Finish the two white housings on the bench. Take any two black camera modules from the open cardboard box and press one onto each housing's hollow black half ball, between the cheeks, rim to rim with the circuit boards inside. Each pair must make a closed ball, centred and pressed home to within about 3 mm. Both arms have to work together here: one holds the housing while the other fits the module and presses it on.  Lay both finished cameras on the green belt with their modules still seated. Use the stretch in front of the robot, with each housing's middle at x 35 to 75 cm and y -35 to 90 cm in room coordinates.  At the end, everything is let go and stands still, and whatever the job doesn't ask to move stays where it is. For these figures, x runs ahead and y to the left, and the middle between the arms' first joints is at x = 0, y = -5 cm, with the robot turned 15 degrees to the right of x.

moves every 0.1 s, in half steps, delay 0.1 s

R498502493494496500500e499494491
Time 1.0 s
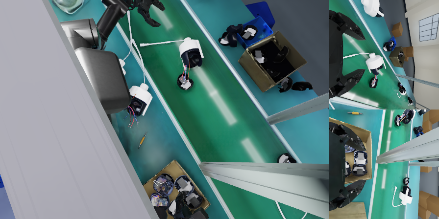C576 R537749204545582535561501421103e428697204 L502746450580557482477503403103e416701382

R493506477477482500500e492478468
R486512459455464502500e488456437
R479520455438444502500e488432411
R469528468431422504500e495408397
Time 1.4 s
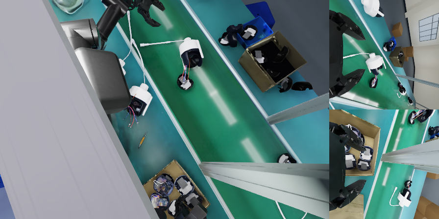C576 R536750198540589523574483435103e427691196 L502746450580557482477503403103e416701382

R451538494434404509500e508392391
R428554520440394515500e527384395
R397570543451386521500e544384407
R362578557465386528500e559392425
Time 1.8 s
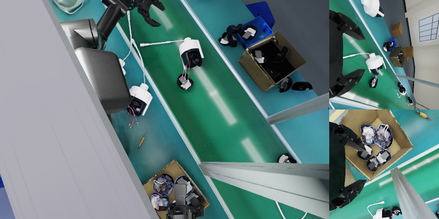C576 R530755196530595504595470498103e429673177 L502746450580557482477503403103e416701382

R338578555476394534500e569406441
R333564543486410535500e569428460
R353544528493430532500e555450474
R403526513497458520500e536470487
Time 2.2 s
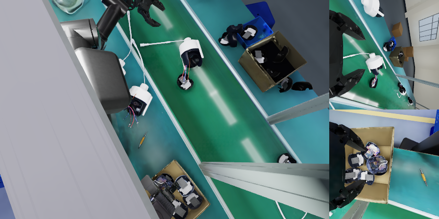C576 R499770208506600501569495573103e442654165 L502746450580557482477503403103e416701382

R456510504499484508500e515488494
R487502500
hold
hold
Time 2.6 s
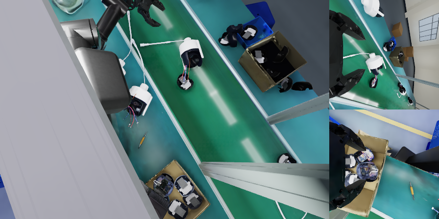C576 R490772209500600500559500581103e446651163 L502746450580557482477503403103e416701382

hold
R498504499494500504460
R498508499489500509460
R501508503489500509460
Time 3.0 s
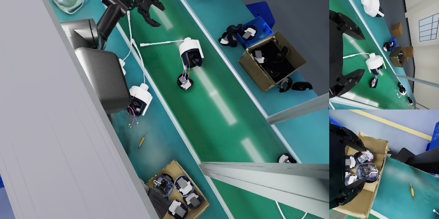C576 R490773208498600497559504581092e448652163 L502746450580557482477503403103e416701382

R503508503489500509460
R502508501489500509466
R504508499487498508476
R504510499487500508487
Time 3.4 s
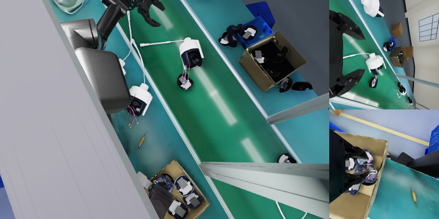C576 R489774208491599488558515580043e455655164 L502746450580557482477503403103e416701382

R506508502489500507500
R508508503491500508500
R506510502492500506500
R506510502492502506500
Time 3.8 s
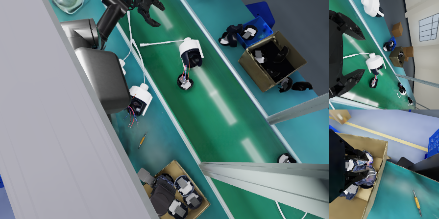C576 R489776208485597480557525578035e458661166 L502746450580557482477503403103e416701382

R502508501492502506500
R506508502495500503500
R502510501
R501510498
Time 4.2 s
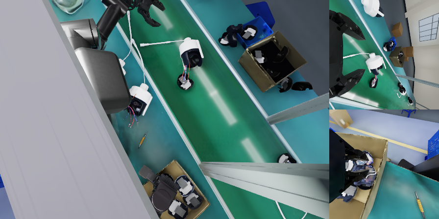C576 R489778208482595476556530577035e459667168 L502746450580557482477503403103e416701382

R499510497
R501506498
R499506497
R499508497
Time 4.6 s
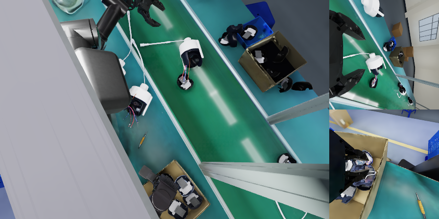C576 R489779208482595475556530577035e458668168 L502746450580557482477503403103e416701382

R499510497
R499510497
R501506498
hold
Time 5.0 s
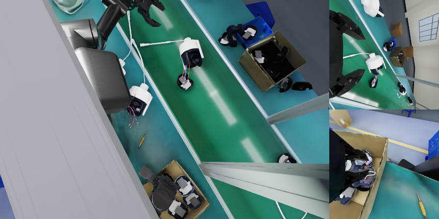C576 R489781207482595475556530577035e458668169 L502746450580557482477503403103e416701382

hold
hold
hold
R500500500497500501466
R500500500497500501466
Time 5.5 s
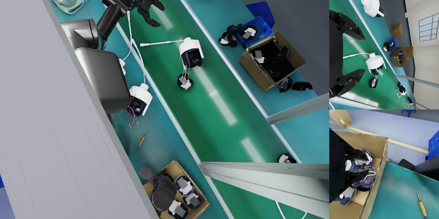C576 R489781207482595475556531577030e458669169 L502746450580557482477503403103e416701382

R500500500500500500475
R501500498500500500493
hold
hold
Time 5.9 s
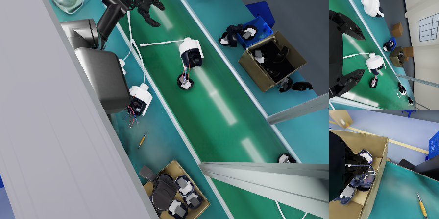C576 R489781208482595475556531577003e458669169 L502746450580557482477503403103e416701382

hold
R501456496
R504412493502502501499
R508404494513504505499
R501420496525506508498
R499440496526510511499
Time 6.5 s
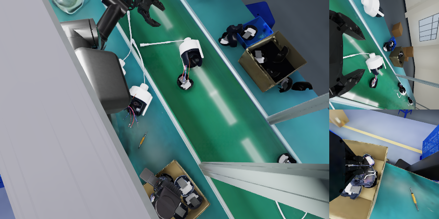C576 R490766208478596483558527577003e461655164 L502746450580557482477503403103e416701382

R497456501530514512499
R505462523530514510498
R510460544531516508498
R511456561533514509498
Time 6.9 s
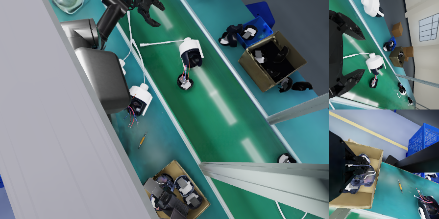C576 R489756212469595507563515576003e454651162 L502746450580557482477503403103e416701382

R514456566532514511498
R515456568532514511498
R515458568531512508498
R510458569530512510498
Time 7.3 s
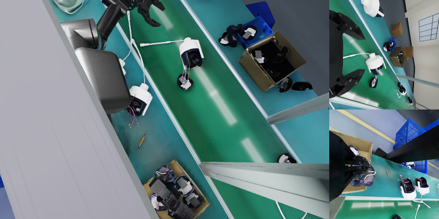C576 R490748224463588530569505572003e455651163 L502746450580557482477503403103e416701382

R510458571532512511498
R510458569532512511498
R508458568532514511498
R508458568532512511498
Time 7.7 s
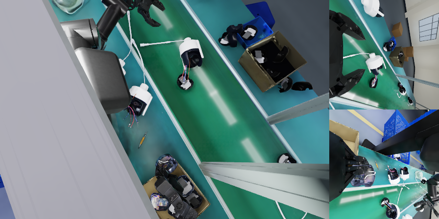C576 R492738240460573555577493564003e459653163 L502746450580557482477503403103e416701382

R506456570532512511498
R508456570532512511498
R506456570532512511498
R506458570532512511498
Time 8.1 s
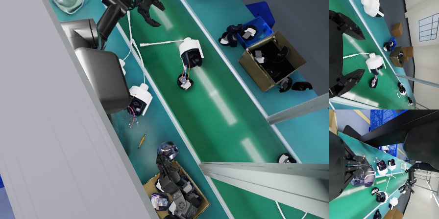C576 R494728255461554575583486553003e462655164 L502746450580557482477503403103e416701382

R507456572532512513498
R510454571533512513498
R511452573535514510498
R510452575535514510498
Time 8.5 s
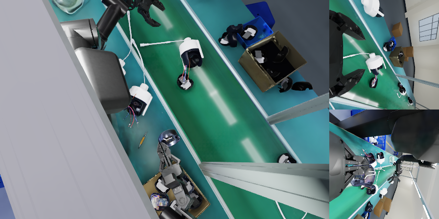C576 R495720269465532588589483542003e463662166 L502746450580557482477503403103e416701382

R509450573534514512498
R509450573534514512498
R509450573534514512498
R506468544521508507498
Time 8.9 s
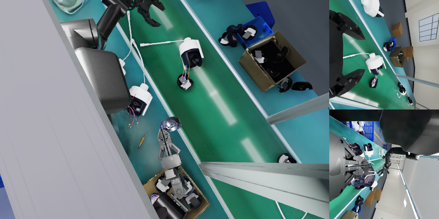C576 R497710283472507596594482528003e458675172 L502746450580557482477503403103e416701382

R503488516508502501498
R503496503
hold
hold
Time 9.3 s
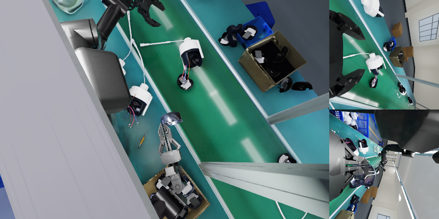C576 R497708287475501597595482525003e456680175 L502746450580557482477503403103e416701382

L508500490500504500500e499500497
L525502458503512499500e498504493
L550502414503526497500e494508485
L570506363502538494500e493510478
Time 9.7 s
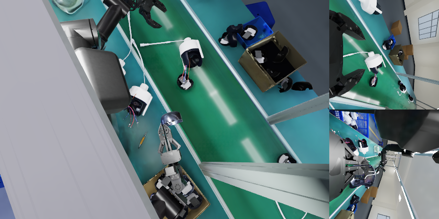C576 R497708287475501597595482525003e456680176 L505746444579557478471504404103e416701381

L578506315501546492500e489514471
L577502268498554489500e486516461
L565494228492560485500e484516459
L543478200487562481500e481514456
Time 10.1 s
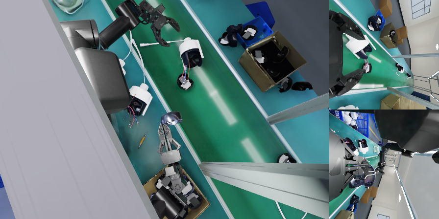C576 R497708287475500597595482525003e456680176 L521745405572551452441508420103e414704375

L514460184480564478500e478514452
L484438186474560476500e478512452
L459418203469556475500e476508454
L436402233467550474500e475506456
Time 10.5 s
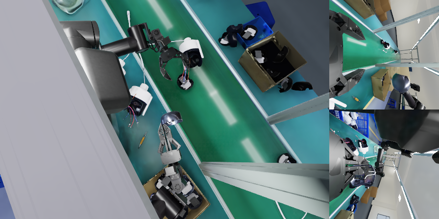C576 R497708287475500597595482525003e456680176 L523734344551530419414511450103e410706367

L429396275467542478500e476504458
L429402324470534483500e480502466
L441418374475524485500e484500473
L462450430486514491500e489500483
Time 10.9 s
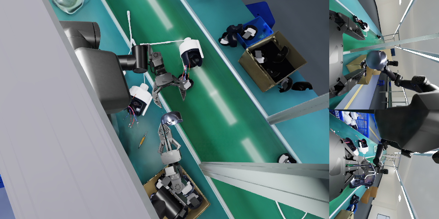C576 R497708287475500597595482525003e456680176 L512716305530507405406516471103e407707360

L484480471494506498500e494500494
L494494492
L497498497
hold
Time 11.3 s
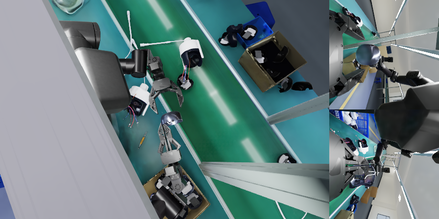C576 R497708287475500597595482525003e456680176 L507710296525501403405517476103e406707358

hold
L503496484498498499500
L506496475
L505496472e505498516
L503498484e506496532
L500500487
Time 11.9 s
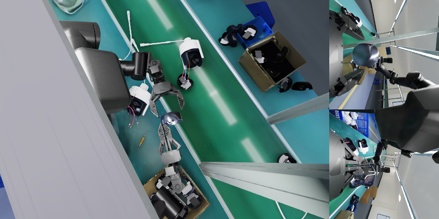C576 R497708287475500597595482525003e456680176 L508709292526499404405517474103e406707358

L503500486
L505498485
L507498485e509498518
L507498485501500498500e509498522
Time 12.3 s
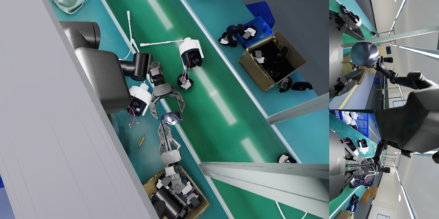C576 R497708287475500597595482525003e456680176 L509709289526499403405517474103e407707360

L502502488
L503502492
hold
hold
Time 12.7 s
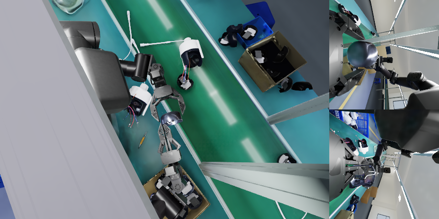C576 R497708287475500597595482525003e456680176 L509709287525499403405518475103e408707362

hold
L502502501501498498460
L502500501501498498460
L500502500500500500460
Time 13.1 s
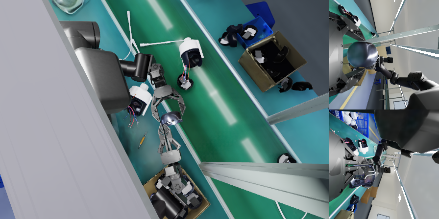C576 R497708287475500597595482525003e456680176 L509709287526499403405519475099e408707362

L500502500500500500460
L500500500500500500460
L498500499500500500460
hold
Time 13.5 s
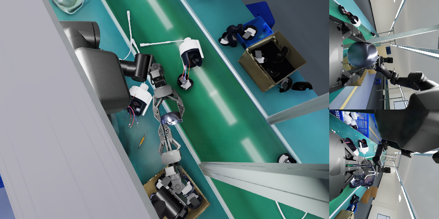C576 R497708287475501597595482525003e456680176 L509709287526500403405519474086e408707362

R500500500500500500540
R500500500500500500540
R509474461500500500540
R524448422499502502540 L496500499
R526442405487492489540
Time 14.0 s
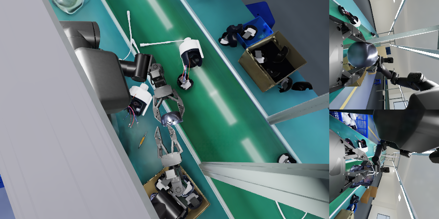C576 R499703283475499597595482525043e457675173 L510709287526499404405519474086e408707362

R519454407475484479540
R511472443482488483540
R500498481492496497528
R497506497497500503516
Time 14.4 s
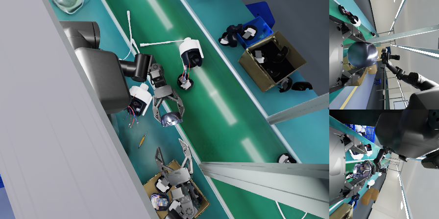C576 R502695269469511594591475533092e463657165 L509709287526499403405519474086e408707362

R501504498497500501506
R501504498
R501504498
hold
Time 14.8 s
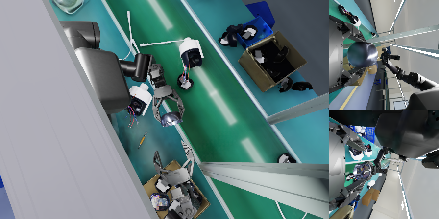C576 R502695269469512594591477533103e463657164 L509709287526500403405519474086e408707362

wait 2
L496530505516502503490
L491562508530502506490
L492540506522502503490
L490538503522502503490
L489558507530504504490
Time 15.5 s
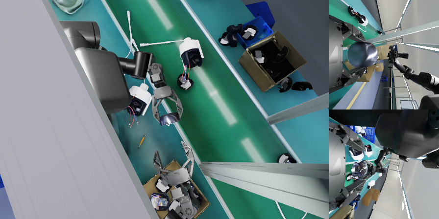C576 R502695269469512594591477533103e463657164 L508719289525516404404519478086e408706366

L492540504520504503490
L494540504523502501490
L489558507532504505490
L492538504520504503490
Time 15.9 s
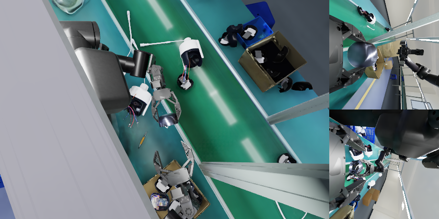C576 R502695269469512594591477533103e463657164 L506730291522535409403519484086e408705369

L492536504521504501490
L491558508532502505490
L491538501522502503490
L492536499520504503490
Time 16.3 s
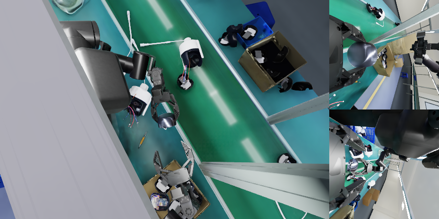C576 R502695269469512594591477533103e463657164 L504741292519552417402518489086e410704372

L491558508530504504490
L493536502520504503490
L492536499520504503490
L491558508532504505490
